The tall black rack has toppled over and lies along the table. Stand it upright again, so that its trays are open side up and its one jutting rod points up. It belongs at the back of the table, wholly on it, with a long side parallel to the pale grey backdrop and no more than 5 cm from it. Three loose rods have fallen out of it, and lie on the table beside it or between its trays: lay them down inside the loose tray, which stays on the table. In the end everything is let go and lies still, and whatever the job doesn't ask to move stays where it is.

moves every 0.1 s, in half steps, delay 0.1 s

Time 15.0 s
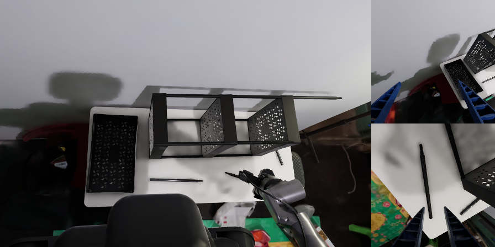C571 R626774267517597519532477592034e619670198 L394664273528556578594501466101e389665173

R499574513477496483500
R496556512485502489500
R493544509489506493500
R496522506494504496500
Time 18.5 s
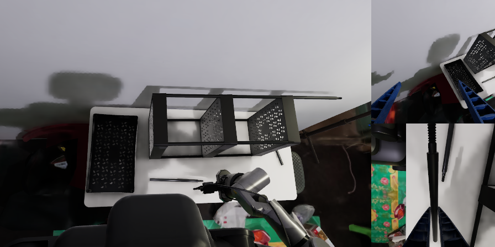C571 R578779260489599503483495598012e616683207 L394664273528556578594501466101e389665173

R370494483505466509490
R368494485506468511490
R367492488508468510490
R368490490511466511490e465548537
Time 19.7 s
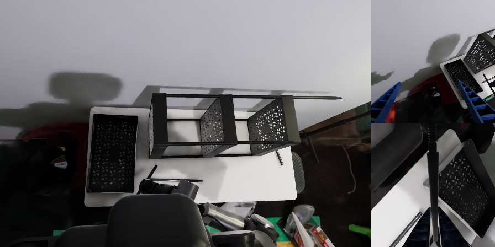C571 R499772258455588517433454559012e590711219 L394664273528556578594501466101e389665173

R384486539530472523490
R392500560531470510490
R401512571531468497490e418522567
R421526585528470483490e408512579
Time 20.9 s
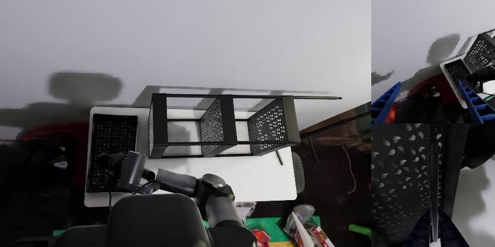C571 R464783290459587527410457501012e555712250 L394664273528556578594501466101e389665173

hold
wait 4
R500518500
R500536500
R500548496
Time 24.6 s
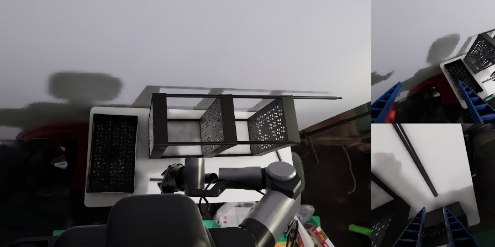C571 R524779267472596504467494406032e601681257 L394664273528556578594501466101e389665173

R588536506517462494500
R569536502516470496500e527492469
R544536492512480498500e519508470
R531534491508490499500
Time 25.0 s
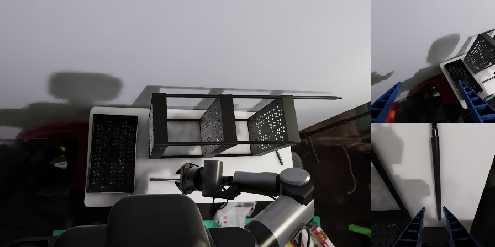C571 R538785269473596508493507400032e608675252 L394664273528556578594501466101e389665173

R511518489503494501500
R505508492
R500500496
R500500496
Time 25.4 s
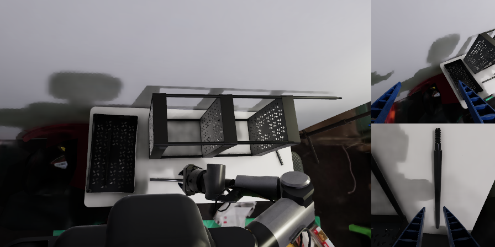C571 R542789268473596511498510401032e609677250 L394664273528556578594501466101e389665173

R500500496
R500500496
hold
R497520497
R496538495
R495544493500500500493
R495540493500500500493
R496522495500500500472
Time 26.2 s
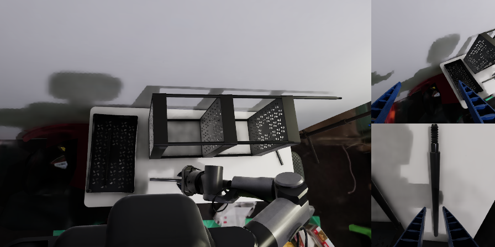C571 R541796267473596511499511401028e607681249 L394664273528556578594501466101e389665173

R499508498500500500475
R500502500500500500489
R500502500500500500489
R500502500500500500489
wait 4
R498476501495508498490
R494450502488518496490
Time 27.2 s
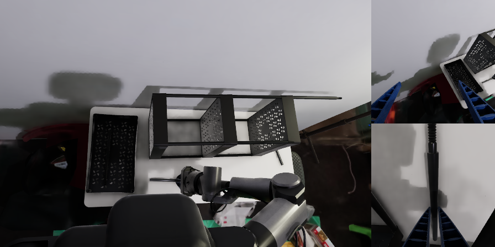C571 R541797266473596510497509400012e606682250 L394664273528556578594501466101e389665173

R467418508487530499490
R445402512485540499490
R415404506487546505490
R398412506492548507490e474532512
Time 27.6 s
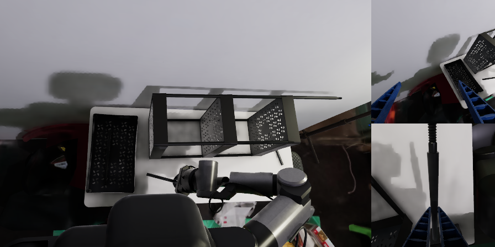C571 R534782266477597504471497404012e606679253 L394664273528556578594501466101e389665173

R382428499493548511490e457560510
R378442499495552515490
R375466515495556515490
R374486528493560515490
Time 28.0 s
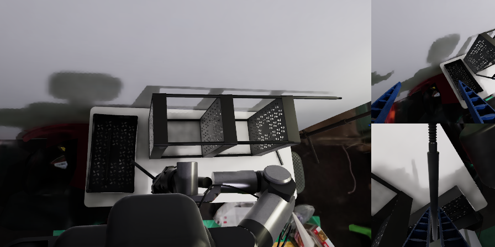C571 R512769267473596509437490423012e596689255 L394664273528556578594501466101e389665173

R380510545493564515490
R388526555493564515490
R401540561494560513490
R412548563494558513490
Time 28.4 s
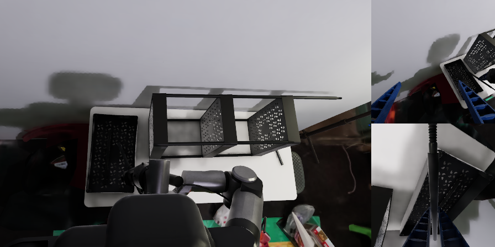C571 R488772277469593519411479461012e576704256 L394664273528556578594501466101e389665173

R429546554494550513490e420526491
R443542547495540508490e431512498
R460532541498528505490
R467522532498520505490
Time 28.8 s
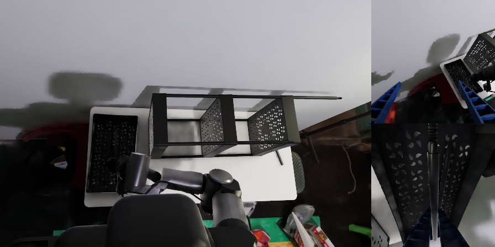C571 R474781287470592526405471493012e560710254 L394664273528556578594501466101e389665173

R484510519499512503490
R494500507e495494508
R499496503e502494510
R501498504
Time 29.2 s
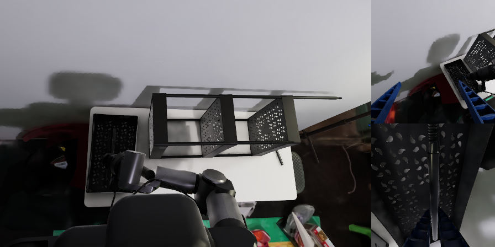C571 R471783290470592527405469501012e555710253 L394664273528556578594501466101e389665173

hold
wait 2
R499518503
R499536503
R503550497
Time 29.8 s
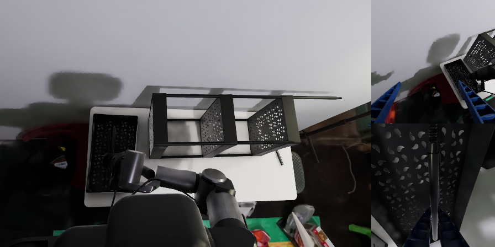C571 R471785291470591528405469500012e555710254 L394664273528556578594501466101e389665173

R502554495
R502546495e489498504
R502536495e490494508
R500518500502498499514
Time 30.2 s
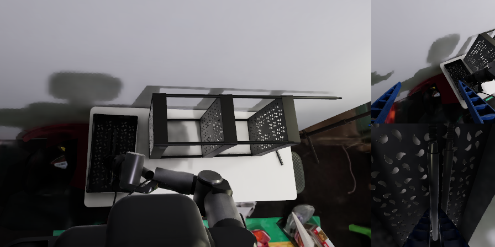C571 R471794290470591527405469501012e553711253 L394664273528556578594501466101e389665173

R500506500502500499510
R499500498500500500507
R500502496
hold
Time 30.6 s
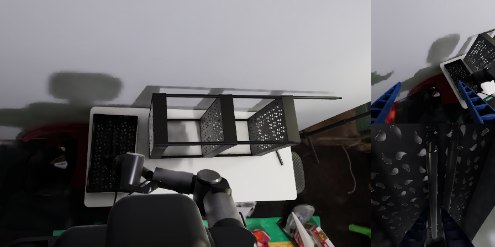C571 R471796291470591528405469500021e553710253 L394664273528556578594501466101e389665173

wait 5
R509476495
R518452491
R539430485
R559420482502504499500
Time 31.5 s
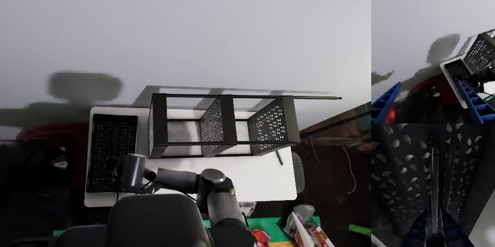C571 R474789288471592527405469500021e558710254 L394664273528556578594501466101e389665173

R586436474501508497500
R601452468502508499500
R618480469502510495500
R622496467502510495500e600472471
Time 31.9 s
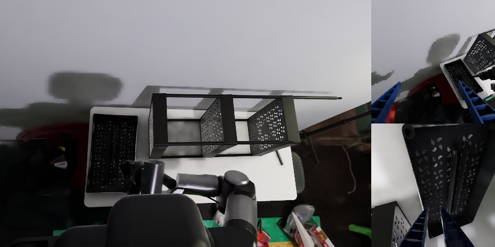C571 R493778283474592530404471504021e576707252 L394664273528556578594501466101e389665173

R627504469500508494500e600462469
R629506473498508490500
R627506480496508489508
R627506485496506489508
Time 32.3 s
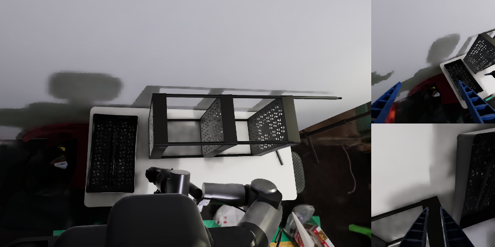C571 R519779277481593531403477510023e595699245 L394664273528556578594501466101e389665173

R629506492496506489505
R629506490493506488500
R631506496495506487500e556438460
R630506498495506487500e548440458
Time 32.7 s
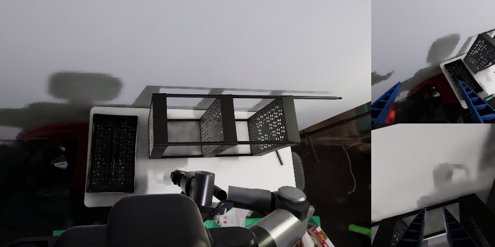C571 R545780275490596528402486514029e610686239 L394664273528556578594501466101e389665173

R633508495494508485500
R634508499496506484500
R632508500497504486500
R633506502499504485500
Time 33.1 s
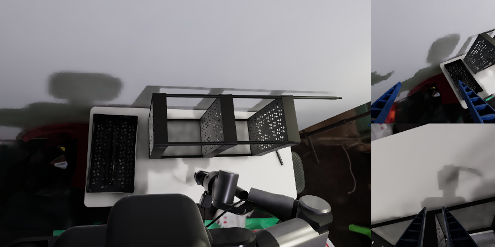C571 R572782274500597524402496518029e618674232 L394664273528556578594501466101e389665173

R635506501498504484500
R634508499499502485500e514464474
R632508504503502484500e510472471
R634506503504504483500
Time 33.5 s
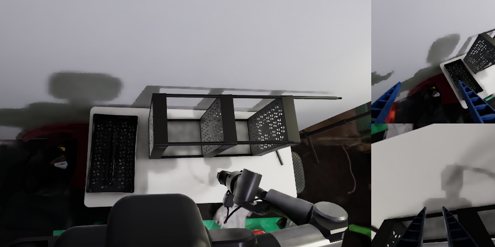C571 R598783274511596524402506519029e621664228 L394664273528556578594501466101e389665173

R630506505505500485500
R635506507505500485500
R634506505507500485500
R633506508509500484500
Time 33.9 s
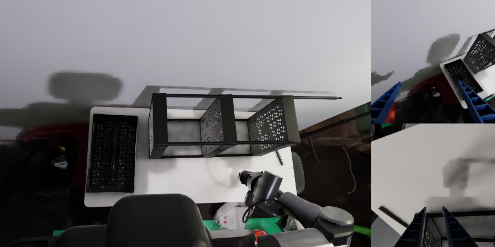C571 R625785276521594528403516520029e622661226 L394664273528556578594501466101e389665173

R630508511508500486500
R627510519508498486500e495536487
R621512527508498486500e492548496
R613516533511502489500
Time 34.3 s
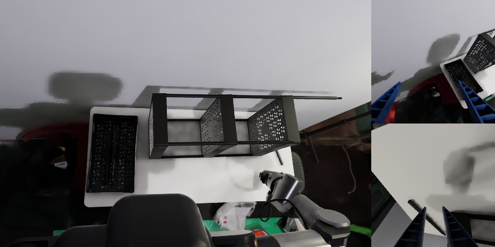C571 R652787278530590533405525518029e621666225 L394664273528556578594501466101e389665173

R586516547507502491500
R563516553504500494500
R532512558505498496500
R520506552502496495500
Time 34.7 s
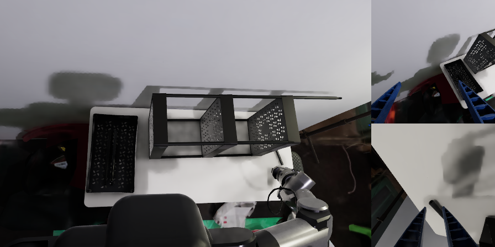C571 R668791285535587536407529521029e617675233 L394664273528556578594501466101e389665173

R502504533
R501498519
R499498509
R496500506
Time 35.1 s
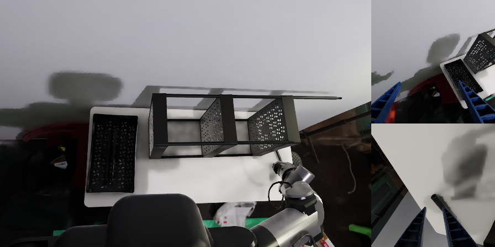C571 R670792290535586537407530520029e614678239 L394664273528556578594501466101e389665173

R498498505
R498498505
R497500503
hold
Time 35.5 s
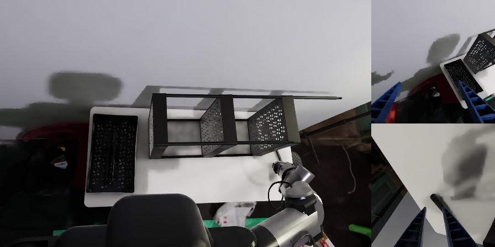C571 R670792290535586537407530520029e614679239 L394664273528556578594501466101e389665173

hold
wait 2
R503504501
R504506500
R502508506
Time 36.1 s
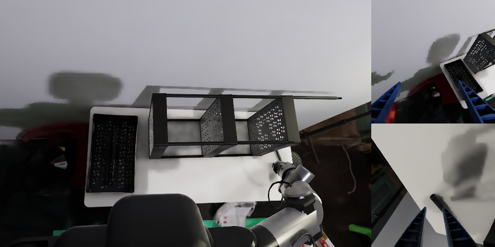C571 R670792290535586537407530520029e613679240 L394664273528556578594501466101e389665173

R502508506
R500504506
R500504504
R500508504
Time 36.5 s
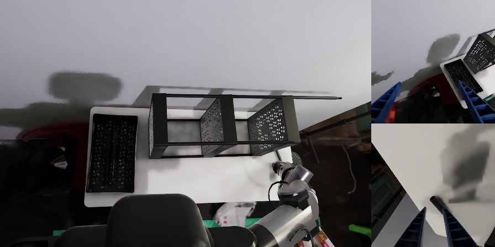C571 R671794291535586537407530520029e611682241 L394664273528556578594501466101e389665173

R499510503
R499508503
R499506503
R499508503
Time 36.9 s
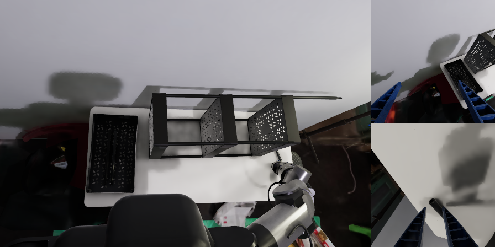C571 R671795291535586537407530520029e610684242 L394664273528556578594501466101e389665173

R499508503
R499506503
R499504503
R499504503
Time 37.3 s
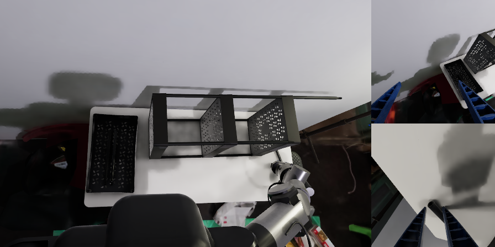C571 R671797291535586537407530520029e608687242 L394664273528556578594501466101e389665173

R499504503
R498504501
R498504501e498512490
R498506501e496514489
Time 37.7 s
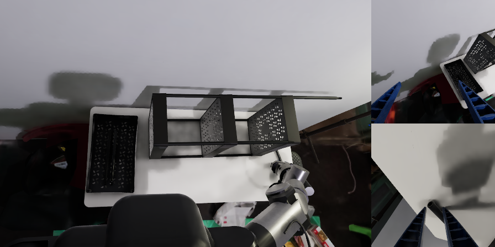C571 R671797291535586537407530520029e607688242 L394664273528556578594501466101e389665173

R497506499
R500500500
hold
hold
